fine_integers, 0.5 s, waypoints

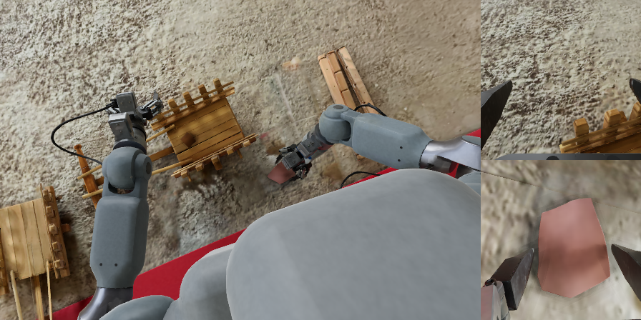R 245 -137 -2, -16 47 -87, 94 33 0, 73. L 549 219 240, 82 -12 -57, -14 -99 1, 101. Camera 108 58 1191, 18 -6 -98, -31 -95 0
24491,-13654,-247,-15569,-21888,-4144,7254,54932,21885,23998,27115,-1809,14280,10140

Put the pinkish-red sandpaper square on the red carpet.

24547,-13541,-406,-15634,-21857,-4157,7284,54933,21905,23990,27102,-1811,14281,10140
